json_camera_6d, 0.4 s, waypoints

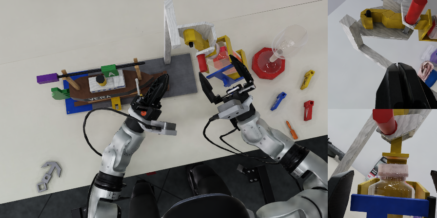R 119 -92 677, -55 -82 -16, 76 -42 -50, 74. L 1 -64 656, 53 -81 -24, 57 14 81, 0. Camera 844, 0 -19 -98
{"right": {"position": [0.119, -0.092, 0.677], "rotation": [-0.342, 0.395, -0.853, 0.760, -0.417, -0.498], "gripper": 0.074}, "left": {"position": [0.001, -0.064, 0.656], "rotation": [0.622, 0.566, -0.541, 0.573, 0.143, 0.807], "gripper": 0.000}}

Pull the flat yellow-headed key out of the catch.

{"right": {"position": [0.117, -0.078, 0.652], "rotation": [-0.123, 0.331, -0.936, 0.775, -0.556, -0.299], "gripper": 0.041}, "left": {"position": [-0.058, -0.050, 0.665], "rotation": [0.637, 0.404, -0.657, 0.664, 0.146, 0.734], "gripper": 0.000}}
